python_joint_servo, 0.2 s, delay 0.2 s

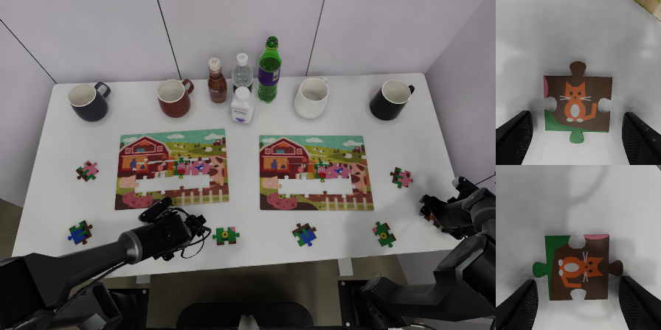R joints -49 91 -43 0 38 -5, 192 -509 14, 12 -10 -99, -69 -73 -1, 60. L joints -53 84 -38 14 48 -102, 159 157 16, 11 9 -99, 61 -80 0, 67. Camera 11 -3 848, 39 -2 -92, -3 -100 1
right.servo_j([-0.854, 1.595, -0.755, 0.000, 0.656, -0.085])
right.gripper.move(0.060)
left.servo_j([-0.919, 1.475, -0.659, 0.252, 0.839, -1.782])
left.gripper.move(0.067)

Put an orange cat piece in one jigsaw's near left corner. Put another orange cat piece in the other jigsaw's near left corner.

right.servo_j([-0.856, 1.599, -0.745, 0.004, 0.634, -0.087])
left.servo_j([-0.916, 1.484, -0.654, 0.252, 0.822, -1.781])
left.gripper.move(0.068)
